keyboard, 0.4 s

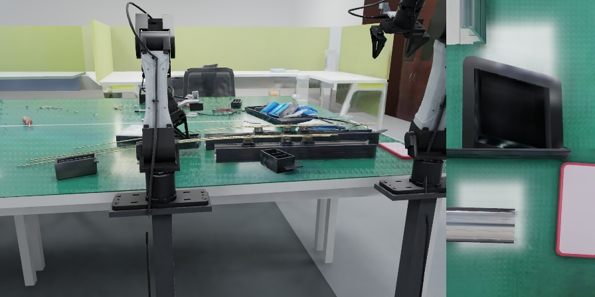R 483 25 1110, -6 88 47, 99 -1 14, 98. L -121 285 1176, 47 88 6, 12 1 -99, 38. Camera 344, 0 27 96, 100 0 0

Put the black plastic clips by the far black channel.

L> f2 x38
